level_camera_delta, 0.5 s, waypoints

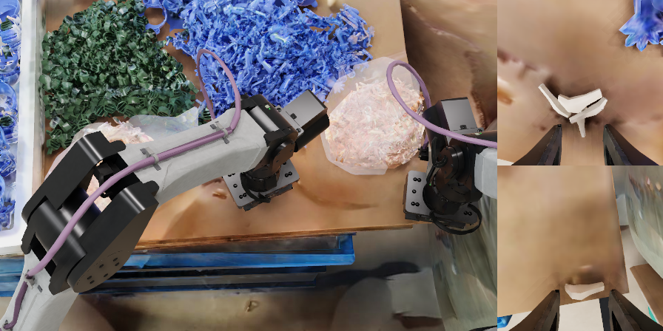R 278 835 237, 0 100 -1, 98 0 -18, 33. L 13 838 272, -1 100 -1, 90 1 45, 29. Camera 854, 0 93 36, 100 0 0

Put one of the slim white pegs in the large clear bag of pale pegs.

R500500500500499500499 L499503498500501500495
